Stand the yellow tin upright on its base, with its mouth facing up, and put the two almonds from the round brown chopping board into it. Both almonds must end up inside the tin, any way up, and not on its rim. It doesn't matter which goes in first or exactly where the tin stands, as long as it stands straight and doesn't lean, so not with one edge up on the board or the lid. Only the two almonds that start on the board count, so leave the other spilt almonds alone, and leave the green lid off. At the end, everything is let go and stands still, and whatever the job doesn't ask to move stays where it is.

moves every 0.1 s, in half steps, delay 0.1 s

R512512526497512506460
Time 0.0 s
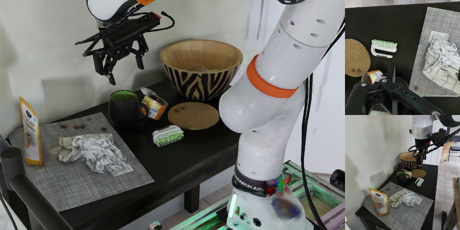C531 R468638540519598510422521441087e553540471

R522524549493522513460
R523526556492526514460
R529536566491530516460
R528540569490532519467
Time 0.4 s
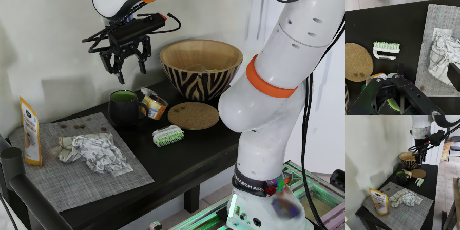C531 R473642548515599504414515451049e552539473

R522538561492530518477
R525540564491532521487
R525542566491532521500
R523538558493528520500
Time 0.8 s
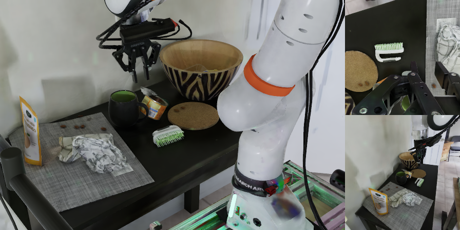C531 R477647558506600498406505465031e551539477

R525542564491530521500
R525544566491532521500
R523540560493528520500
R526544565491528521500
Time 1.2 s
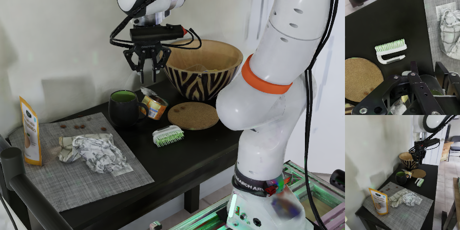C531 R482653566497600493402495481031e549539483

R526546568491530521500
R523542563492526518500
R525546566492528518500
R523546572493530520500
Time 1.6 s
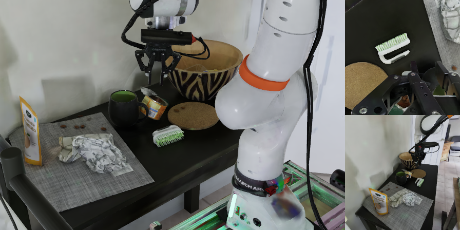C531 R486659574488599489401488495031e547539489

R518540567494528519500
R519544574493528520500
R520546578491530521500
R517542573493528517500
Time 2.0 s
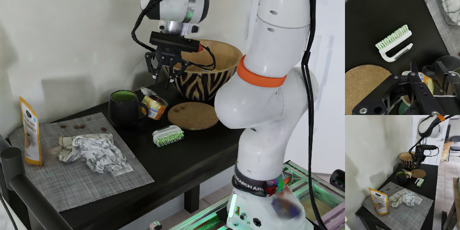C531 R490666582477597487403478511031e545540496

R520548578493530517500
R519552581492530518500
R517546573493526517500
R520552578493528517500
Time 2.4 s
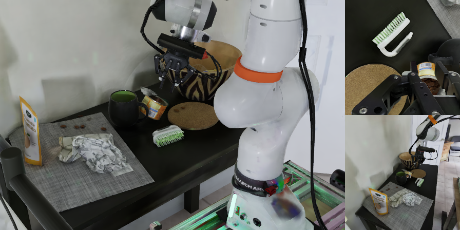C531 R494673590467594487408472527031e542542506

R517556577493530517500
R515554574493528517500
R509552563496520514500
R503548555500514509500
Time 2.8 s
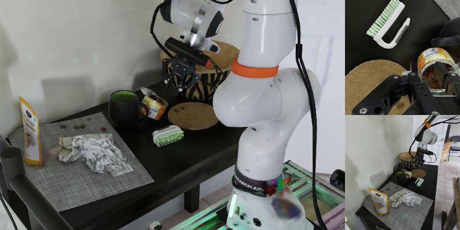C531 R497681599458590488416466542031e540546516

R498540547501508506500
R494534540503506505500
R494526535503504505500
R497522531504504503500
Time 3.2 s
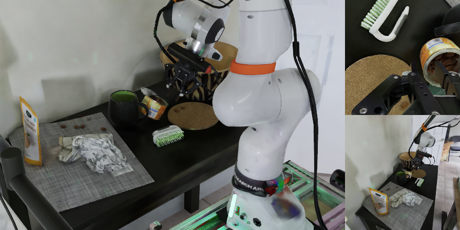C531 R497687602456589488418465545031e538549522

R498518530
R497518529504504503500
R496516527503504505500
R496514527503502505500
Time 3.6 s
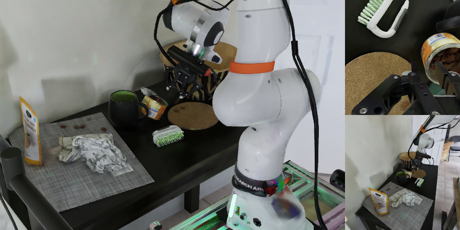C531 R497689603456589489419465547031e537551524

R497510524
R497506520
R495502516
R494498515
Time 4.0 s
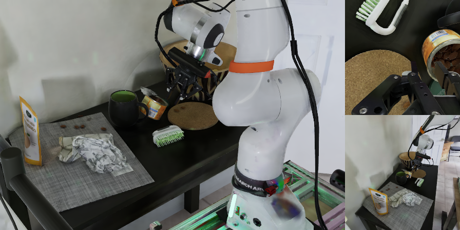C531 R497691604455589489419465547031e537552526

R495498516
R495498516
R498500513
R500500509
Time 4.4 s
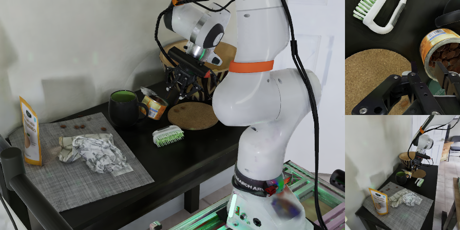C531 R497690606454588490419463547031e537552526

R500502504
hold
hold
hold
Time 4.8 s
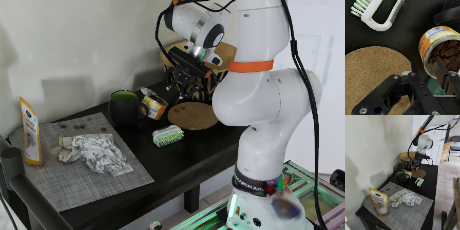C531 R497690606454588490420463546031e537552527

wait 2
R488512495503504494500
R477524492505506488500
R473534487503506489500
R473540483500506491500
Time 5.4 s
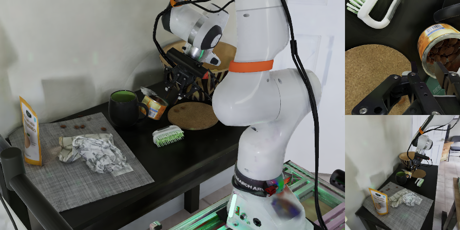C531 R494693607456590493419464546031e536553528

R482536484499504494500
R492528489498504496500
R497518490
R496510493
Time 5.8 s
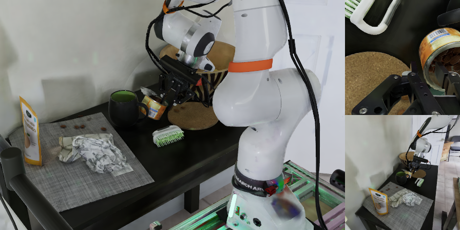C531 R492698606458590493419465547031e534555529

R497506495499502498468
R498502496499502498468
R498502496499502498472
R498500496499502498482
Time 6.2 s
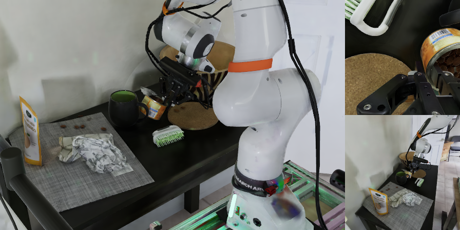C531 R492698605458590493419466547007e534555530

R498500496499502498492
R498500496499502498495
R503490501507502483495
R510480506514502467495
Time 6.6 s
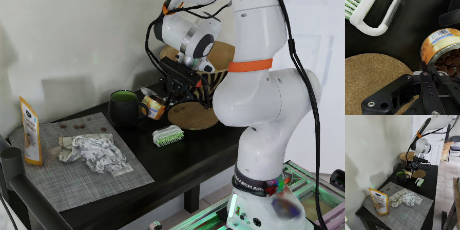C531 R492698606458591494419466548005e532555529

R512474505519500456495
R513470500523500451495
R508476486523500451495
R506482478522500452495
